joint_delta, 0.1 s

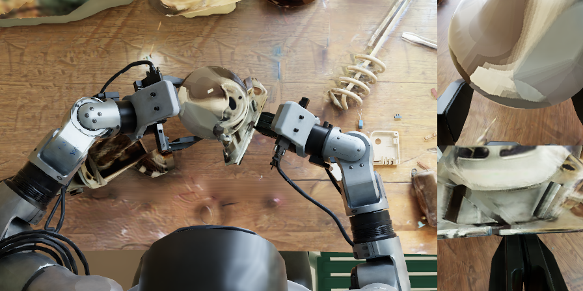R joints -19 -22 9 2 7 7 59, 265 -41 51, 34 88 -34, 92 -38 -5, 0. L joints -39 58 -37 -7 -38 22 -43, 271 49 69, 18 -82 -55, -97 -25 4, 82. Camera 135 11 865, 11 -1 -99, 2 -100 1

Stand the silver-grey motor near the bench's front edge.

R566487492429512477512500 L557529520387483510572500
